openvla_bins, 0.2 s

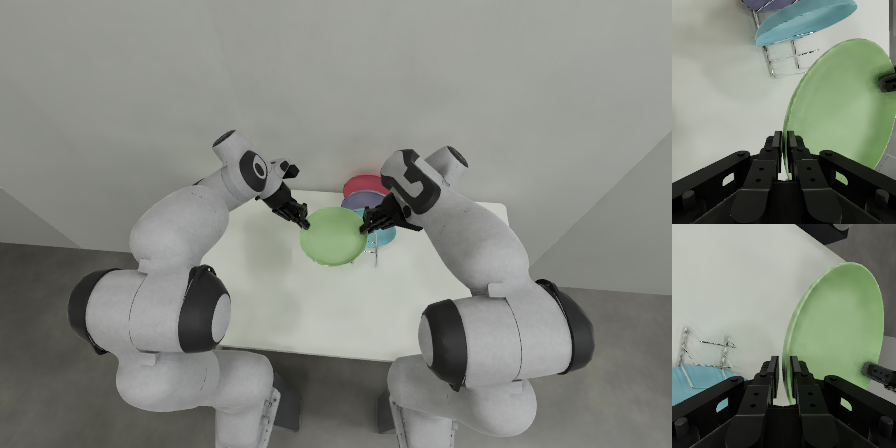R 88 14 1060, -58 51 63, -80 -18 -58, 12. L -94 -2 1075, 52 61 60, 75 0 -66, 5. Camera 1181, -2 -51 -86

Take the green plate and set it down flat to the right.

128 128 128 128 128 128 0 128 128 128 128 128 128 0
